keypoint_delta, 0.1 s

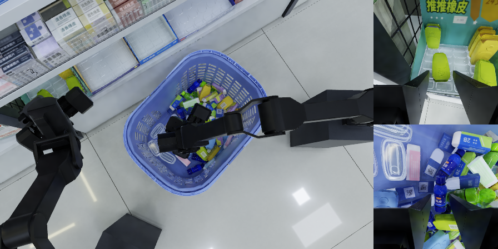R 13 1001 141, -2 94 34, 45 -30 84, 29. L -356 720 155, -52 62 59, 75 0 66, 39. Camera 1058, 0 99 15, 100 0 0

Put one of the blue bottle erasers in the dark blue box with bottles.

R501509503498502496501499504 L500500500503500503497500497
